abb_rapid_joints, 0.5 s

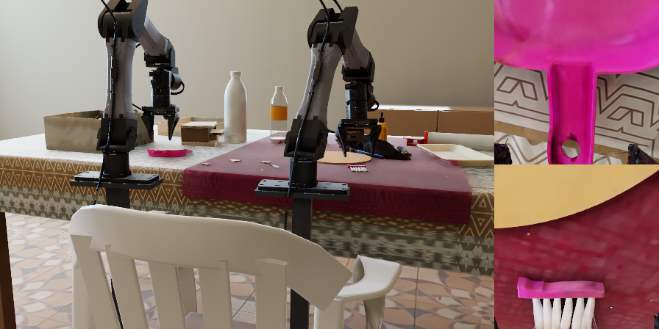R joints -19 117 87 -75 10 -28, 290 -357 43, -31 -7 -95, 17 -98 2, 73. L joints -1 99 72 -67 0 -8, 286 228 71, -8 1 -100, 12 -99 -2, 56. Camera -1063 -323 261, 96 20 -19, 21 -98 0
T_ROB_R: MoveAbsJ [-18.8,117.3,86.7,-75.1,9.8,-27.8], vmax, fine, tool0;
T_ROB_R: g_MoveTo 72.7;
T_ROB_L: MoveAbsJ [-0.6,98.9,71.6,-67.1,-0.3,-8.2], vmax, fine, tool0;
T_ROB_L: g_MoveTo 55.7;

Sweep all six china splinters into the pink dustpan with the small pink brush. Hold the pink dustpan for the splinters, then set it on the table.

T_ROB_R: MoveAbsJ [-18.5,118.0,87.5,-79.0,10.4,-27.3], vmax, fine, tool0;
T_ROB_R: g_MoveTo 72.0;
T_ROB_L: MoveAbsJ [-0.5,99.2,71.3,-68.5,0.2,-7.5], vmax, fine, tool0;
T_ROB_L: g_MoveTo 54.8;
